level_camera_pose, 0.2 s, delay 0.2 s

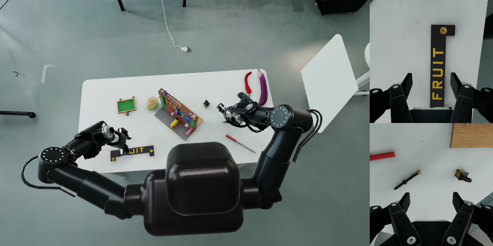R 209 1060 397, -3 94 33, -75 -24 61, 75. L -302 1119 249, 21 98 3, 14 0 -99, 65. Camera 1214, -1 95 31, 100 1 0
R552765349497594533425476561075 L425780312521598503514500401065

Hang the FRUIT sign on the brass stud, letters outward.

L423785309505600501512500401066
